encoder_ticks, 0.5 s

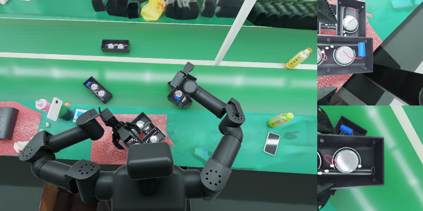R joints -74 -37 80 -85 -143 4 -83, 573 -192 158, 28 -20 -94, -59 -81 -1, 92. L joints -49 69 -56 -146 12 24 -84, 199 117 230, -36 -35 -86, -69 72 0, 108. Camera 51 -47 1244, 34 2 -94, 0 -100 -2
1211,1632,2955,1086,416,2094,1102,92,1494,2837,1414,390,2186,2317,1087,108

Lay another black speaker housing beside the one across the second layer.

1207,1617,2958,1040,409,2109,1096,52,1498,2873,1436,395,2221,2342,1118,108
